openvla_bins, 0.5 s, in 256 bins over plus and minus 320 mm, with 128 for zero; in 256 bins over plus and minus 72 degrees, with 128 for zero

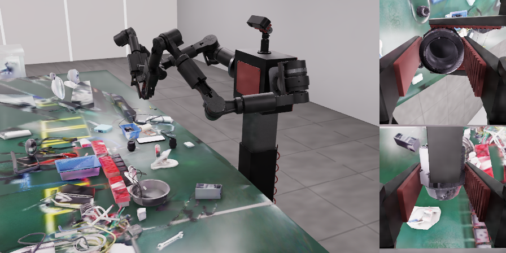R -207 -148 1796, 23 89 -38, -94 11 -31, 42. L -203 -155 1781, -24 44 87, -25 -89 38, 41. Camera 846, 0 -94 -34

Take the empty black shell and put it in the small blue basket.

129 128 128 128 128 128 72 130 123 118 129 128 129 203
